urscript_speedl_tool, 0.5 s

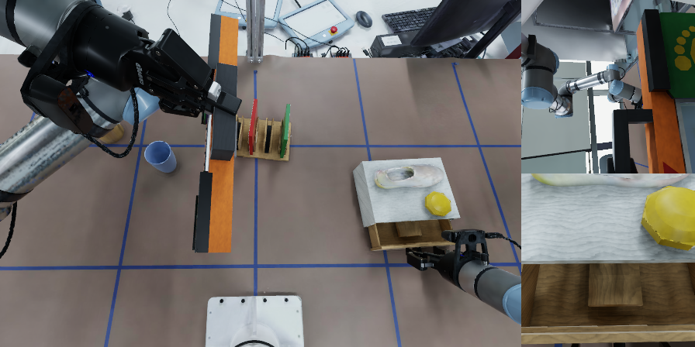R 470 757 52, -2 93 37, 100 0 5, 76. L -35 272 188, 90 30 -31, -28 95 10, 15. Camera 820, 2 94 35, 100 -2 0

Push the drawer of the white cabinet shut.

speedl(in_tool([0.050, 0.001, 0.022, 0.00, 0.00, 0.00]), a=5) # right
rq_move(31) # right
speedl(in_tool([0.000, 0.000, 0.000, 0.00, 0.00, 0.00]), a=5) # left
rq_move(255) # left
